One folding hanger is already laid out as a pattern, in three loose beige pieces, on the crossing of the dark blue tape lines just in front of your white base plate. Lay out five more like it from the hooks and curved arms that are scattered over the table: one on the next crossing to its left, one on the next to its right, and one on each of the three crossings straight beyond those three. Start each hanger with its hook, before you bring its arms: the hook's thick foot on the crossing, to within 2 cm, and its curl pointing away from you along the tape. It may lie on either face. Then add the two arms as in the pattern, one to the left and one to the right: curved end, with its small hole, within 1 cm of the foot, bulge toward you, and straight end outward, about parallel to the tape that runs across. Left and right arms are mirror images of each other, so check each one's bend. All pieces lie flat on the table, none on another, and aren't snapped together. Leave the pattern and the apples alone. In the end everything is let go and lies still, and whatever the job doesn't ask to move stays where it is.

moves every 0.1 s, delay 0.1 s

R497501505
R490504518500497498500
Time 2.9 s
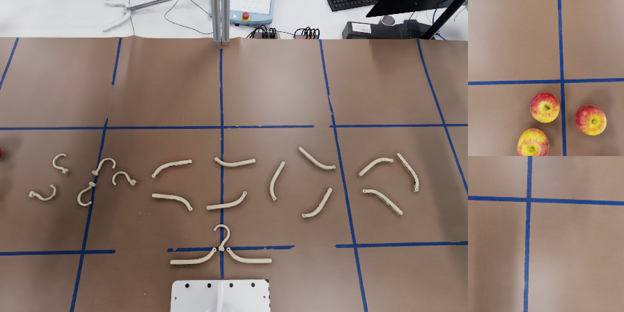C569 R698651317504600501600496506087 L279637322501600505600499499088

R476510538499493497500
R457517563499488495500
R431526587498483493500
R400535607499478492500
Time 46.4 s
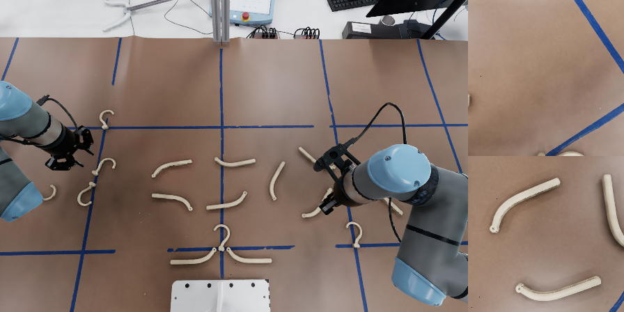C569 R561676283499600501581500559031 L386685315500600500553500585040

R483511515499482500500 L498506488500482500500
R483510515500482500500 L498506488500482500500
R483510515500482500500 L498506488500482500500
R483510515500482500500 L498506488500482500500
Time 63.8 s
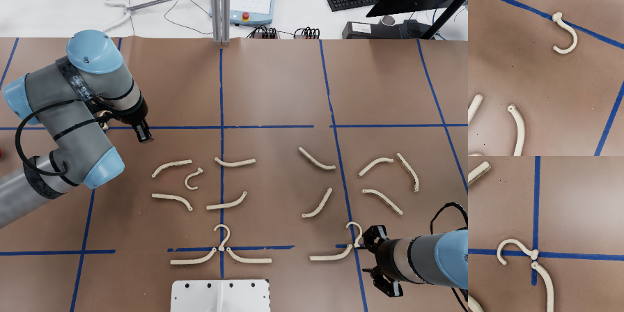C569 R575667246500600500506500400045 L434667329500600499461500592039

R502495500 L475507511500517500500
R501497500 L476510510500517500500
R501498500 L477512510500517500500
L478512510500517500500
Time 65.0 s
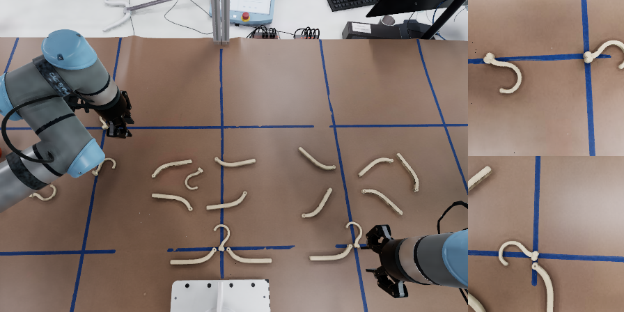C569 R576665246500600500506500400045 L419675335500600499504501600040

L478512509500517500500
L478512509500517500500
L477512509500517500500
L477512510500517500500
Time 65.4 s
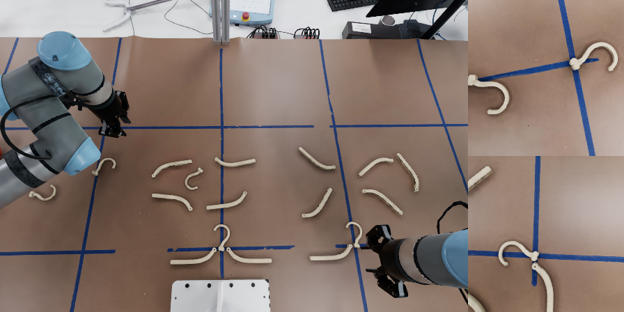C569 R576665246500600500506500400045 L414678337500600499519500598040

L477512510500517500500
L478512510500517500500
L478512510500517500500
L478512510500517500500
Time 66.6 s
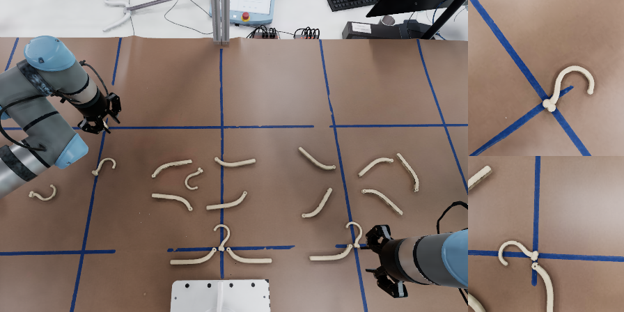C569 R576665246500600500506500400045 L400687344500600499559500581040

L482509507500513500500
L483509507500513500500
L484508506500512500500
L486507505500510500500
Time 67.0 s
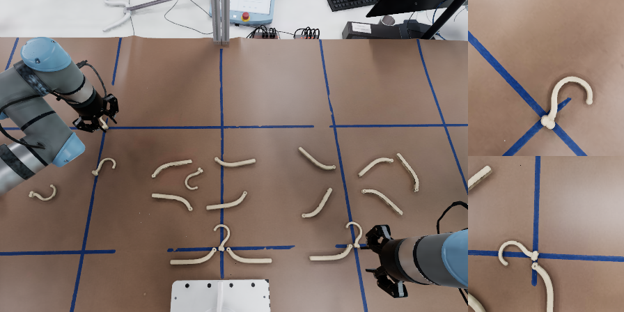C569 R576665246500600500506500400045 L396689345500600499569500573040

L486507505501511500500
L486506505501512501500
L488505505500510501500
L488505505500512501500
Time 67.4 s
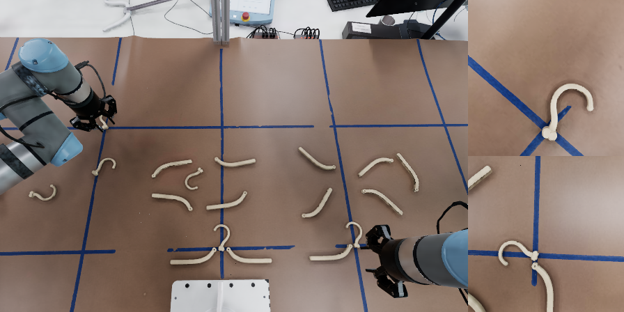C569 R576665246500600500506500400045 L394691346500600500574500567040

L488505505500512500500
L491503504500510500500
L491503504500511500500
L491503504500512500500
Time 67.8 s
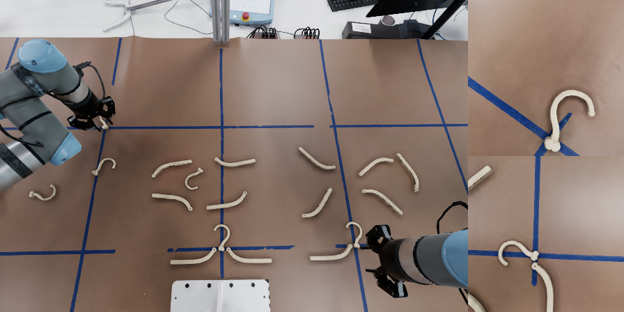C569 R576665246500600500506500400045 L391692347500600500581500558040

L492503503500510500500
L492503503500512500500
L492503503500512500500
L493502503500510500500
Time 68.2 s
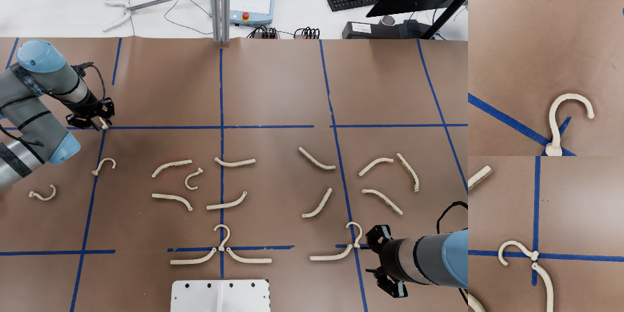C569 R576665246500600500506500400045 L390693348500600500587500550040

L493502503500511500500
L493502503500512500500
L494502502500510500500
L494502502500512500500
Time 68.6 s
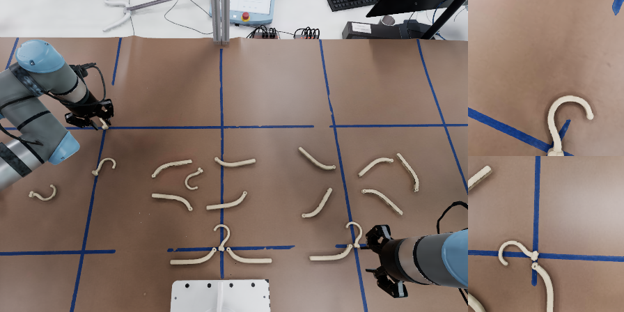C569 R576665246500600500506500400045 L389694348500600500590500543040

L495502502500512500500
L495501502500511500500
L495501502500508500500
L495501502500505500500
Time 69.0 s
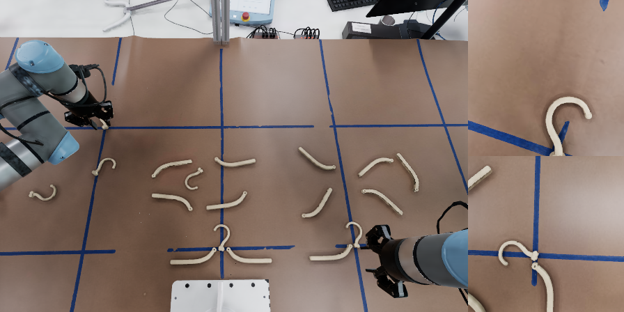C569 R576665246500600500506500400045 L388695349500600500594500533040

L495501502
L495501502
L495501502
L495501502
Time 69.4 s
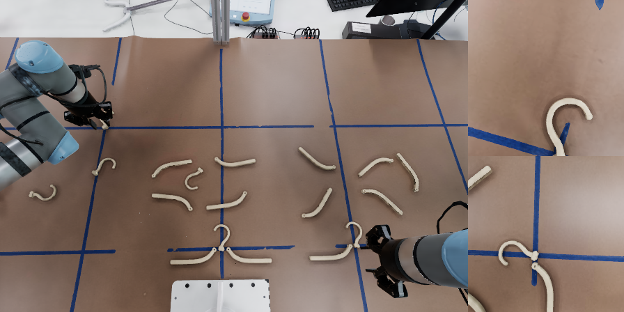C569 R576665246500600500506500400045 L388695349500600499596500529040

L495501502
L494501502
L494501502
L495501502
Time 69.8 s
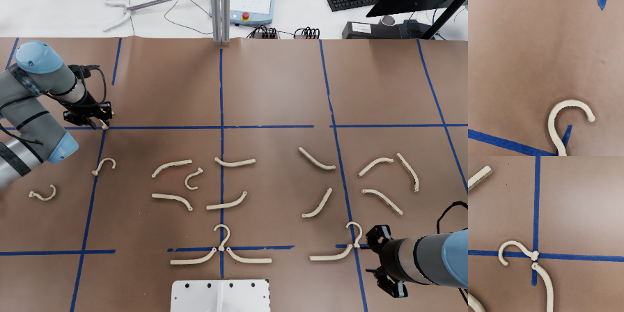C569 R576665246500600500506500400045 L387696349500600499596500529040

L496501502
L496500502
L497500501
L497499501
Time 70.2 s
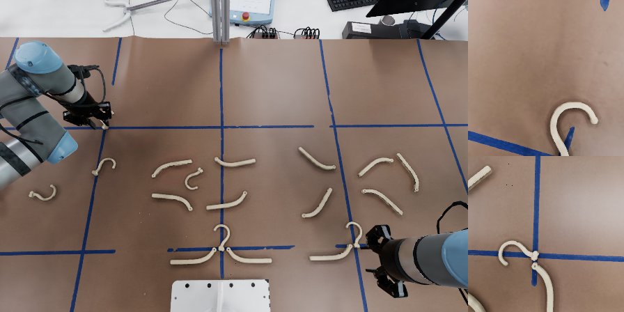C569 R576665246500600500506500400045 L386696349500600499596500529040

L498499501
L498499501
L498499501
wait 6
L505496498
L510492497500502500500
L511493497
L511495497
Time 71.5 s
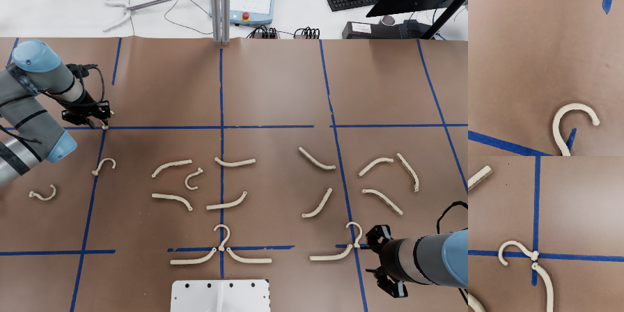C569 R576665246500600500506500400045 L386695350500600499596500529040

L509498498
L508501498
L507502499
L506502499
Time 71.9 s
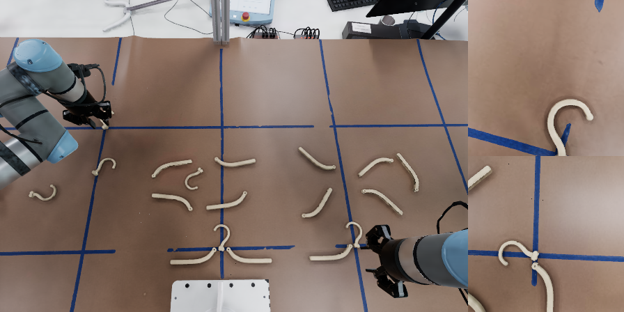C569 R576665246500600500506500400045 L387694349500600499596501528040

L506503499
L505504499
L505504499
L505503499
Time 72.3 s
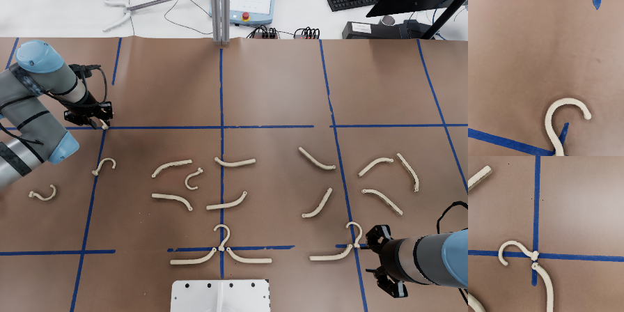C569 R576665246500600500506500400045 L388695349500600499596500528040

L505502500
L504501500
L504501500
L504500500
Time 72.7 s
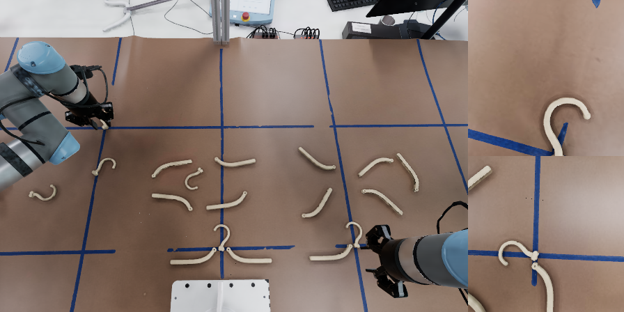C569 R576665246500600500506500400045 L388696349500600500596500528040

L503500500
hold
hold
hold
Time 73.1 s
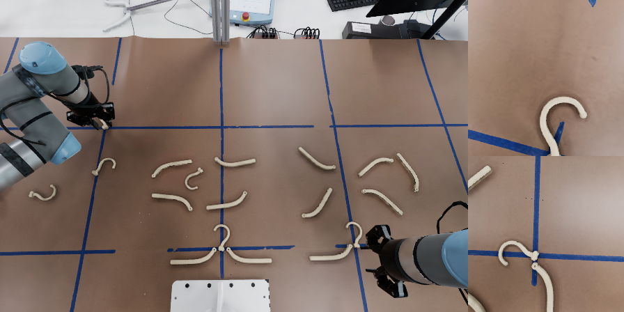C569 R576665246500600500506500400045 L389696349500600500596500527040

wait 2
L499504500
L499508499
L499511499
L500513499
L500510500
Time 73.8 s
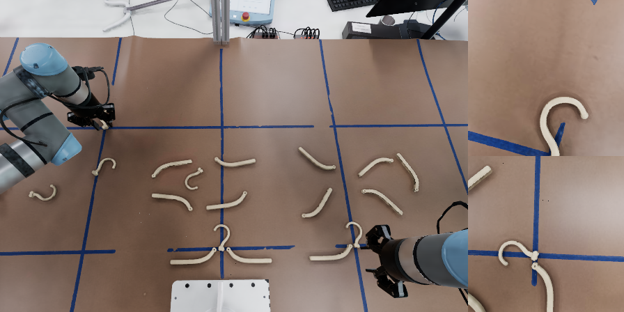C569 R576665246500600500506500400045 L389697349500600500596500528040

L500507500
L500504500500500500461
L500503500500500500461
L500502500500500500461
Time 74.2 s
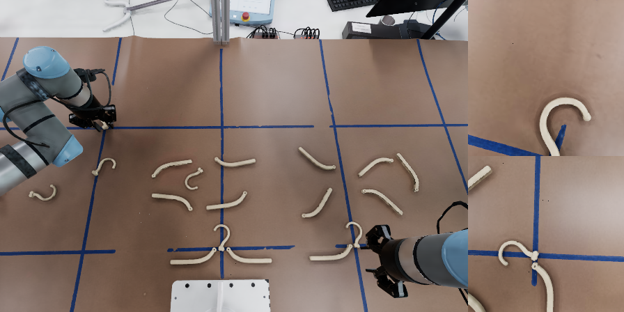C569 R576665246500600500506500400045 L389699349500600500596500528040

hold
L500485500500500500469
L500470500500500500483
L499470500500500500483
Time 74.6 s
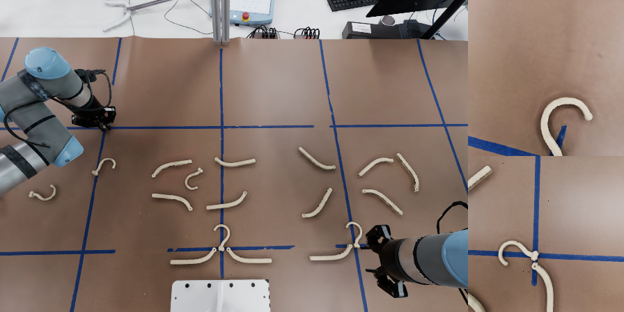C569 R576665246500600500506500400045 L389699349500600500596500527017

L495475501500499500483
L494485501
L493492501
L493496502
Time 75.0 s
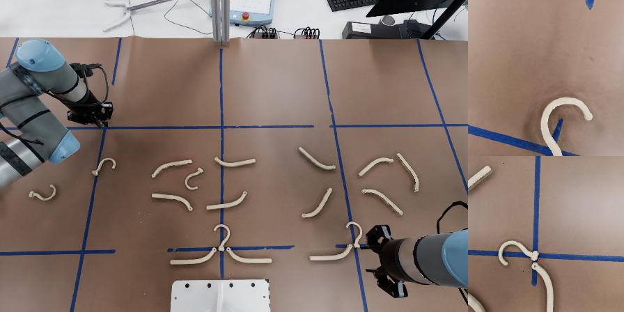C569 R576665246500600500506500400045 L389693349500600500596500528017

L493498502
L493499502
L493499501
L493500501
